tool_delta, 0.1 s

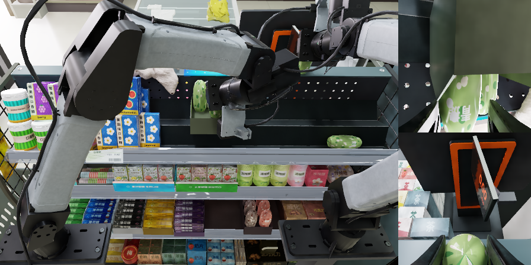R 272 352 630, 1 55 83, 100 0 -1, 34. L 47 432 541, -28 66 70, -95 -9 -29, 42. Camera 566, 0 72 69, 100 -1 0

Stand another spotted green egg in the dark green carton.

R505500490499496500496 L499507471499501495499
